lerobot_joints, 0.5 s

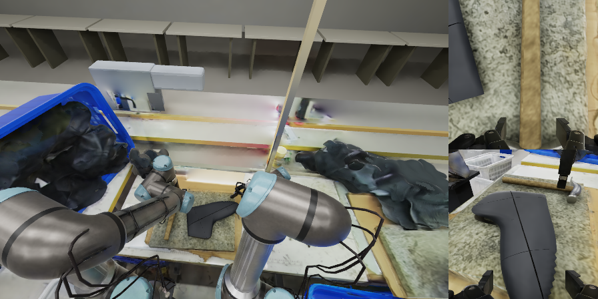R joints 69 -72 121 -102 -54 38, 419 -82 58, -25 72 -65, 94 33 0, 87. L joints 71 -85 131 -135 -90 -18, 429 225 59, 0 0 -100, 1 100 0, 64. Camera -47 -42 986, 68 3 -73, 6 -100 2
{"right_j1.pos": 68.9, "right_j2.pos": -71.8, "right_j3.pos": 120.8, "right_j4.pos": -101.7, "right_j5.pos": -54.3, "right_j6.pos": 37.5, "right_grip.pos": 100, "left_j1.pos": 71.2, "left_j2.pos": -85.5, "left_j3.pos": 130.9, "left_j4.pos": -135.4, "left_j5.pos": -90.1, "left_j6.pos": -18.1, "left_grip.pos": 73}

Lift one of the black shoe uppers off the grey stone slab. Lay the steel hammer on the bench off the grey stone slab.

{"right_j1.pos": 69.7, "right_j2.pos": -71.2, "right_j3.pos": 122.0, "right_j4.pos": -103.9, "right_j5.pos": -53.8, "right_j6.pos": 38.3, "right_grip.pos": 100, "left_j1.pos": 71.2, "left_j2.pos": -84.4, "left_j3.pos": 131.7, "left_j4.pos": -137.1, "left_j5.pos": -90.1, "left_j6.pos": -18.1, "left_grip.pos": 75}
